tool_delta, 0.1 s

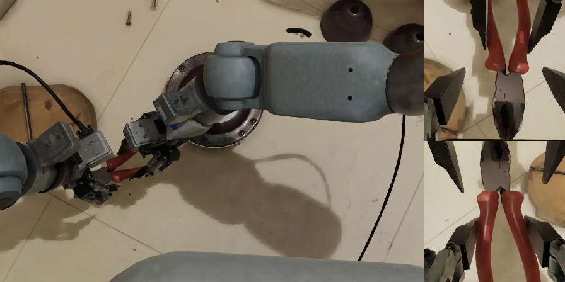R -148 1042 197, -62 72 -31, -44 0 90, 50. L -179 1018 186, 35 92 18, 51 -3 -86, 77. Camera 1198, 0 97 22, 100 0 0

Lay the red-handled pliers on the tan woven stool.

R500500500500500500458 L499502509500501503501
